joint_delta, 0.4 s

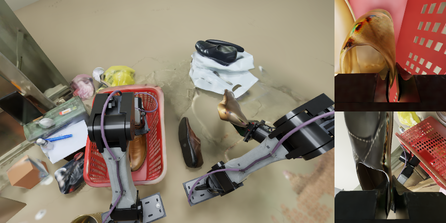R joints -81 113 50 -66 -69 0, 184 -301 285, 89 36 -27, -44 53 -73, 5. L joints -16 128 55 3 2 -10, 343 38 64, 32 -13 -94, -13 -99 10, 9. Camera -18 35 895, 46 -16 -88, -33 -95 0

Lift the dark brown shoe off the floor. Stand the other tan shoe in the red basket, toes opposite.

R500500500500500500495 L516502506485499528518
